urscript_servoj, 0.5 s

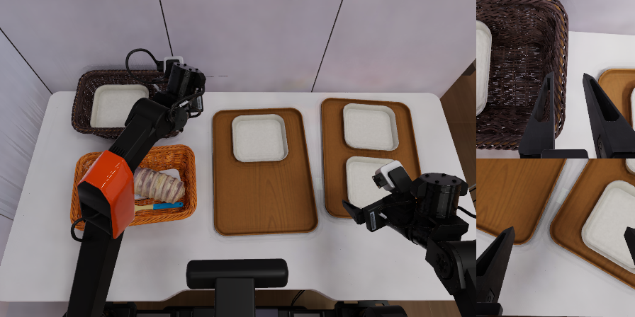R joints 3 67 -59 36 17 -17, 246 -273 184, 65 30 -69, 42 -91 0, 93. L joints -29 132 -135 45 25 -22, 520 132 159, 75 5 -66, 7 -100 1, 25. Camera -1 3 860, 44 -1 -90, -1 -100 1
servoj([0.0444, 1.1611, -1.0227, 0.6254, 0.2920, -0.2894]) # right
rq_move(2) # right
servoj([-0.4995, 2.2960, -2.3511, 0.7870, 0.4309, -0.3923]) # left
rq_move(187) # left

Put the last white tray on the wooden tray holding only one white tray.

rq_move(0) # right
servoj([-0.3791, 2.2804, -2.2512, 0.7040, 0.4809, -0.1750]) # left
rq_move(185) # left
